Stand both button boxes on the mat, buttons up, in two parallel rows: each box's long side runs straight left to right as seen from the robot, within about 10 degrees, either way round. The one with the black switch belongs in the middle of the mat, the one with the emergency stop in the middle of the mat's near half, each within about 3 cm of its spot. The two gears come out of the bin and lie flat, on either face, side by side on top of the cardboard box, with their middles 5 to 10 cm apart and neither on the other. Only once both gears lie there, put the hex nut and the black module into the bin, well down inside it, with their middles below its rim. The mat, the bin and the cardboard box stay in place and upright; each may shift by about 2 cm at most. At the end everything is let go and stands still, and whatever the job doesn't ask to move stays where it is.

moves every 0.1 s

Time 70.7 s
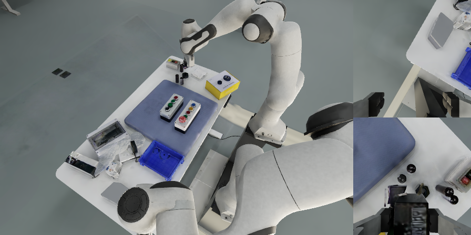C555 R518711510501600500473501596042e591600439 L477682269500600500502500600076e588586285

R490491404500488501500
R490492406501489501500
R489491408501489501500
R488490409501489502500
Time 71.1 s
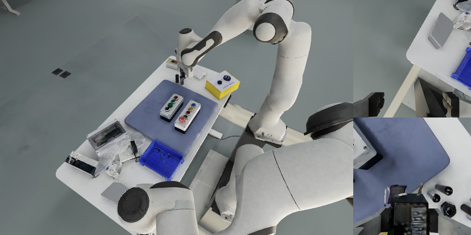C555 R513710482502600499462501592042e594593428 L477682269500600500502500600076e588586285

R488489410501488502500
R488489411501488502500
R488489411501488501500
R487489412501489501500
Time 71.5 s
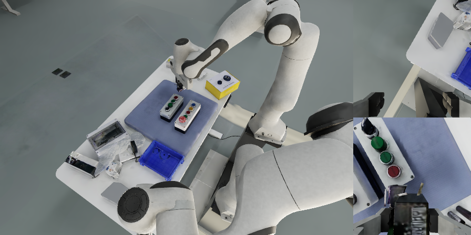C555 R507708455501600500450501587042e597590420 L477682269500600500502500600076e588586285

R487490413501489502500
R486490413500489502500
R486490414500488502500
R485490414500488501500
